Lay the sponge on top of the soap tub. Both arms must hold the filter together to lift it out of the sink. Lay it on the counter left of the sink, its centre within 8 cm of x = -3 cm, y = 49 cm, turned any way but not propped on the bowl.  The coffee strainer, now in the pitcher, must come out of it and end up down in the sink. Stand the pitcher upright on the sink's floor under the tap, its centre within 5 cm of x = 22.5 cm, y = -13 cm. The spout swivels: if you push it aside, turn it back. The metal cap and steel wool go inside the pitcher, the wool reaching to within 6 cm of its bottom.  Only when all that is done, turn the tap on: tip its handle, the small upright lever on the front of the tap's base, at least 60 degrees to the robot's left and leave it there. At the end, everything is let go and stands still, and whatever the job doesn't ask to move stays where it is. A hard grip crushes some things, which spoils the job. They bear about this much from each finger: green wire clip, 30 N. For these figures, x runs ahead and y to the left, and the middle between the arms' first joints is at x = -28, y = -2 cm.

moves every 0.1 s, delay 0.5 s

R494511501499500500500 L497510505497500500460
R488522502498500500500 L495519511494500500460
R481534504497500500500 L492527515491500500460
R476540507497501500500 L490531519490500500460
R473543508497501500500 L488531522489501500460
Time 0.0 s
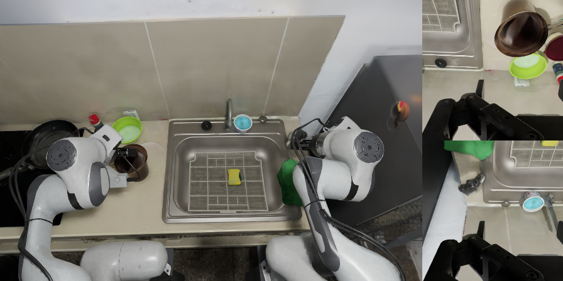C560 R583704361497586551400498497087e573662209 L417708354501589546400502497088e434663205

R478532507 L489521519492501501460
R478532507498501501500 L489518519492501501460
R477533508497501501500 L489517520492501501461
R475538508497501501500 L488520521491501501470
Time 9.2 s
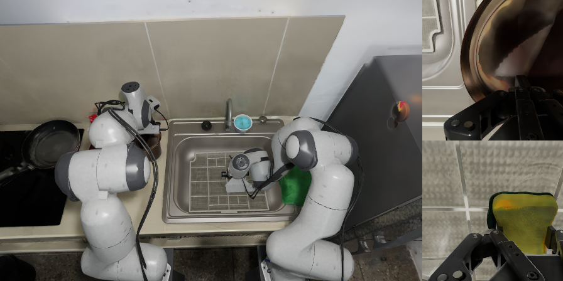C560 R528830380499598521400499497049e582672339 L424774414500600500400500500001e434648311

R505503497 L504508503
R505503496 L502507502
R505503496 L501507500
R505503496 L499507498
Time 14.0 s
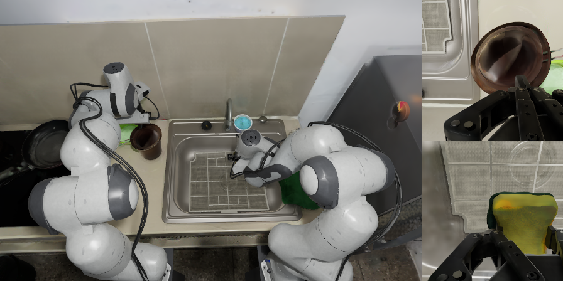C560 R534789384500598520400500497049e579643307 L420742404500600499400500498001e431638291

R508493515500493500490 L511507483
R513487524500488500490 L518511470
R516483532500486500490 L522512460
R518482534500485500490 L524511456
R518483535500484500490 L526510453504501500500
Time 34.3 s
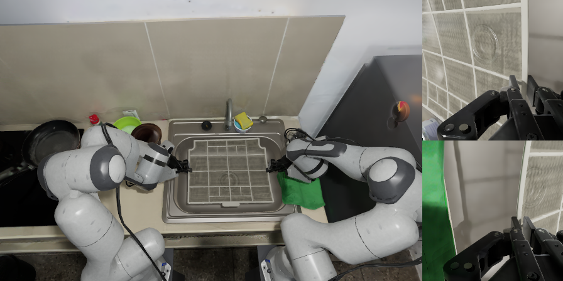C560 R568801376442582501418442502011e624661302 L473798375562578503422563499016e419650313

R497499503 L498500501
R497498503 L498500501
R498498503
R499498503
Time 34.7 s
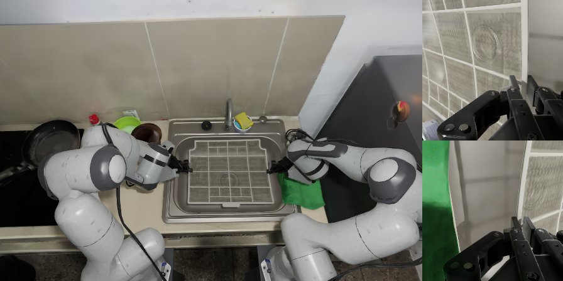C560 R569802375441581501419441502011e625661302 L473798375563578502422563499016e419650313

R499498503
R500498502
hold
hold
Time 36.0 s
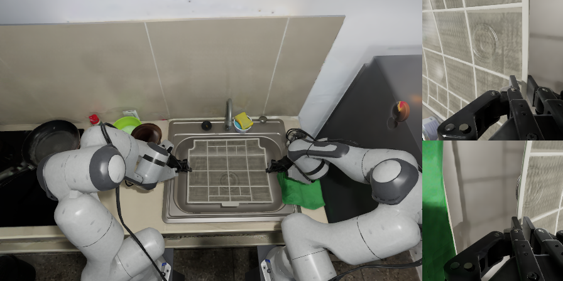C560 R568800377439579503421439502010e626661300 L472798376563578503422563498016e419649311

R467454453495496497491 L480443454501499503490
R457461457495496498491 L470447457502498503490
R450464462496497499491 L463449462503498502490
R448470468496497501491 L461456468503498502490
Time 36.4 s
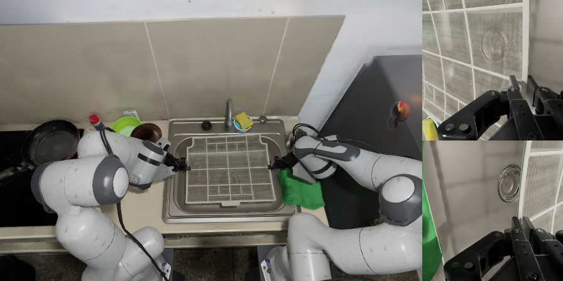C560 R567783373438578506422437502009e622653286 L472786372565576502424565498016e426642300

R449472472497498501491 L462461473503498502490
R455477476497498502491 L469467478503498501490
R456480479497498501491 L469472480503498501490
R455482480497498501491 L468475481502498500490
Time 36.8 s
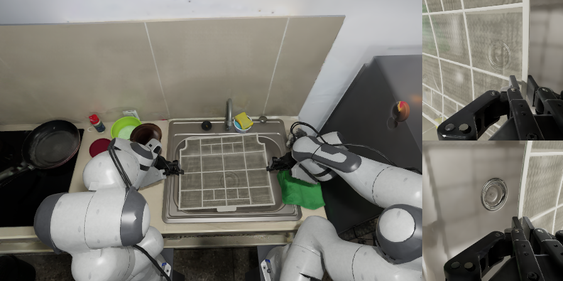C560 R560768364441580503420440500009e612645269 L464771360564577502423564497016e441636278

R456484482497498501491 L469478483502498500490
R452487485498497501491 L466482484502498500490
R449489488498497502491 L463484486503497500490
R449492490498497502491 L463487488504497500490
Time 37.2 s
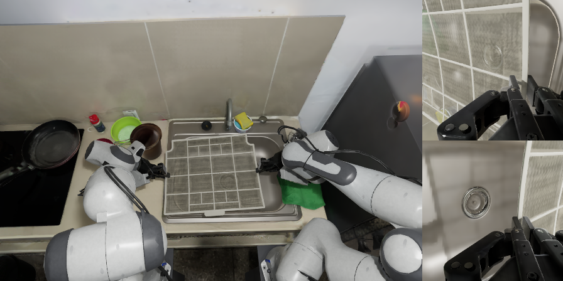C560 R547759359441581501419441498009e611645261 L451761353562578504422562495016e450637264

R447495493498497501491 L461489490504497499490
R445498495499497501491 L459491491504498499490
R448500498499497501491 L463492493504499498490
R447502500499497500492 L462493494504499498490
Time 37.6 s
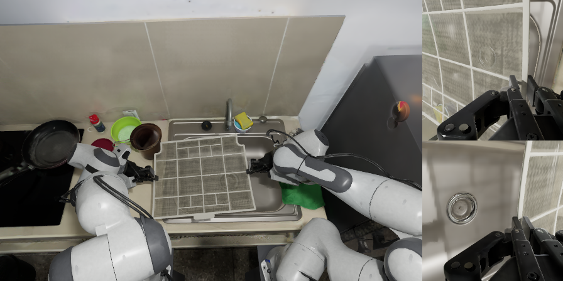C560 R536754355441581499419441497009e612645259 L440756347562579504422562492016e453637260

R446502502498497499492 L461494495504499497490
R448502503498497499492 L464495496504499497490
R447503504499497499492 L462496496504499496490
R446503504499497499492 L461496496503499496490
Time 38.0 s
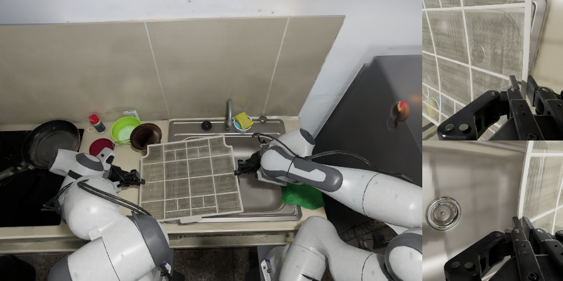C560 R522752353440580497421440494008e612645264 L427755343560580507421560488016e452637260

R449503504499497499492e459488535 L464496497503499496490
R447503503499497499492e455489532 L463496496503499496490
R446503504500497499492 L462497496504499496490
R448503504501497499492 L464497496504500496490
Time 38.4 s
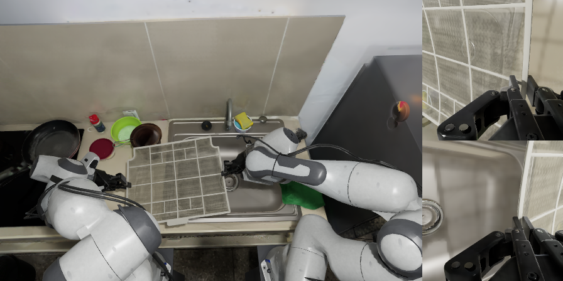C560 R509752352439579494421439491008e608643274 L414754339559580510421559486016e448636262

R447504504501496499492 L463498494504500496490
R446503503502496499492 L463498493503500495490
R449503504502496499492 L466498494503500495490
R447503503503496499492 L464498493504500496490
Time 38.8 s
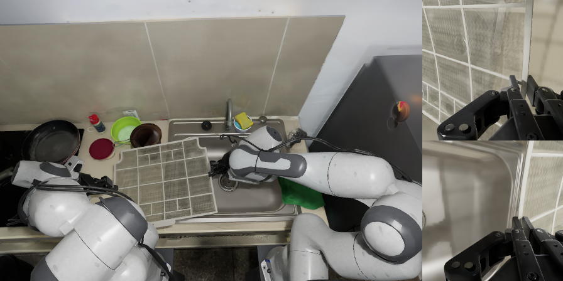C560 R496752351440579491421439490008e600640282 L401754336558581512421559483016e442635266

R446503503503496499492 L463498493504500496490
R448502502503496499492 L465498493504500496490
R447502501503496498492 L464498492503501496490
R446502500503496498492 L463499491503500495490
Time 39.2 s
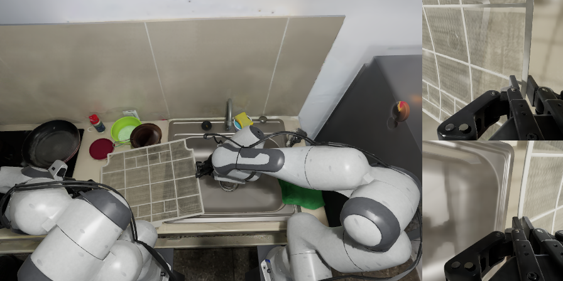C560 R482753350440579489422439489008e589638288 L388754333557581514422559480016e434635269

R448502501503496498492 L466499492503501495490
R446502500503496498492 L464499491504500495490
R445502500504496498492 L462500490504500496490
R447502500504496498492 L465499490504501496490
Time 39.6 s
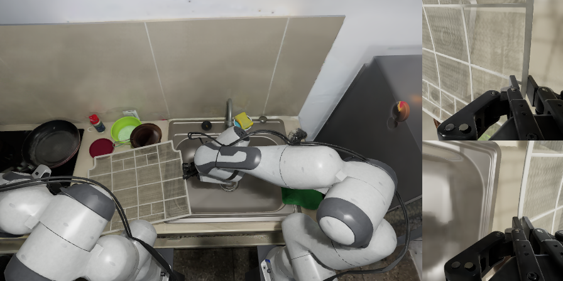C560 R469753349439578487423438487008e576637290 L375754329557581516422559478016e426635271

R445502499504496498492 L463499489504501496490
R444502498504496499492 L462499489503501496490
R446502499504496499492 L464499490503501496490
R445503498503496499492e443524475 L463500489503501496490
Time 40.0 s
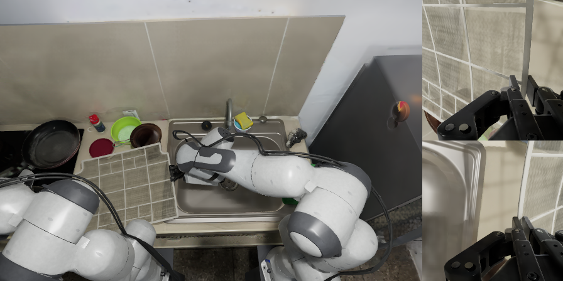C560 R456754347440578485423438486008e560637285 L363754325557581517423559476016e418636274

R444503499503496499492e445526477 L462500489503501496490
R446502500503497499492 L464500490503501496490
R444504499503497499492 L463502489504501497490
R442506498503497500492 L461504488504500497490
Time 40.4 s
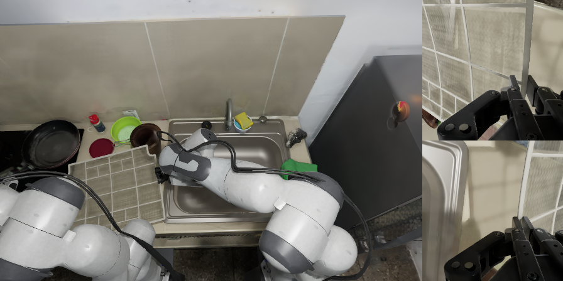C560 R443754344441579484423439483008e545640279 L350755321556580519424559475016e409639276

R446507500502498500492 L466505490503500496490
R448515500 L467513491503500496490
R450522501502498500492 L469521492503501496490
R458521503 L476521495503501496490
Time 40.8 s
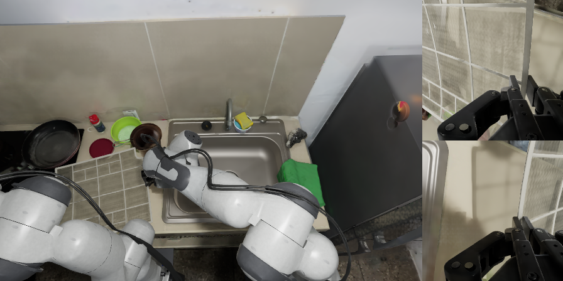C560 R431755342442579483423439481008e534645275 L338755317556580520424560474015e401642277

R464529504 L482529497503501497490
R469535506 L487534499504501497490
R474528507 L493527501504502498490
R478532509503498501492 L497533503505502498490
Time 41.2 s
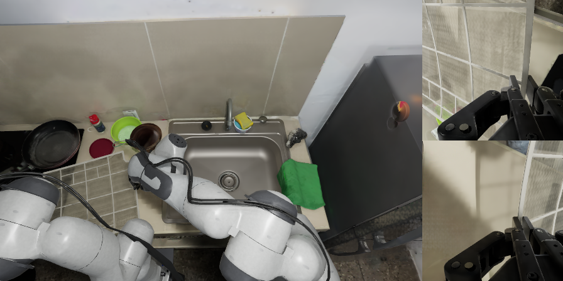C560 R419758339442579482423439479008e524651272 L326758313556580521425560472015e392647279

R481535510503498502492 L499537504505501498490
R483524510503498503492 L501528505505501499490
R484528510503498503492 L502533506505501499490
R484531511503498503492 L502536507506501499490
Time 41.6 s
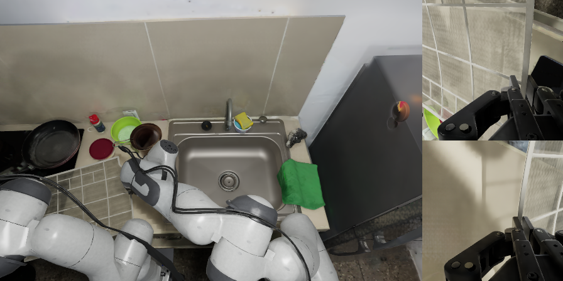C560 R412767338443580481422440479008e516658272 L320767310557580520426560471015e384653280

R484522510503498503492 L502528507506501499490
R484524511503498503492 L502530508506501499490
R484522511504499503492 L502529508506501500490
R484521510503499503492 L502528508506501500490
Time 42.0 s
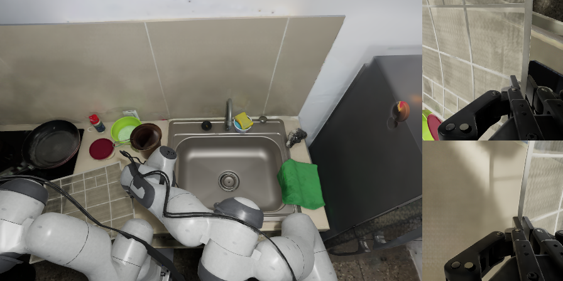C560 R411778337444581481422441479008e510664272 L319777309558579519426561471014e379657282

R484515510504499503492 L502522508506501500490
R484512511504499503492 L502519508505501500490
R484509511504499503492 L502516509505501500490
R484507511504499503492 L502514509505501500490
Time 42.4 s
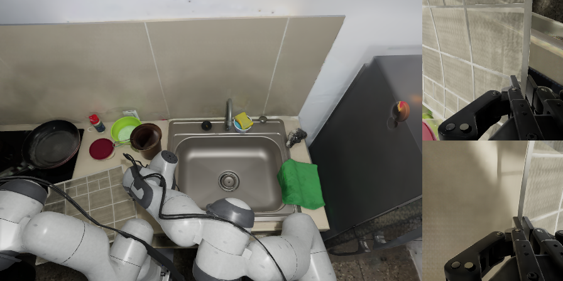C560 R411788337444581480422441479008e506669273 L319786309558579519427561471014e375661283

R484506511504499503492 L502513509506501500490
R484503511504499503492 L502511508506501500490
R484503511504499503492 L502511508506500500490
R484503511504499504492 L502511508506500500490
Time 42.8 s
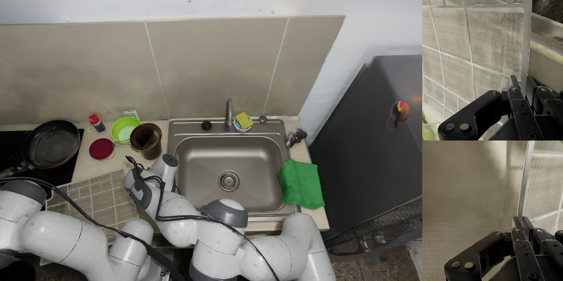C560 R411795337445581480422441479008e504673274 L319793309558579519426561471014e373664284

R485503511504499504492 L503511508506500500490
R485501511504499504492 L503509508505501500490
R485498511504499503492 L503507508505501499490
R484495511504499503492 L502504508505501499490
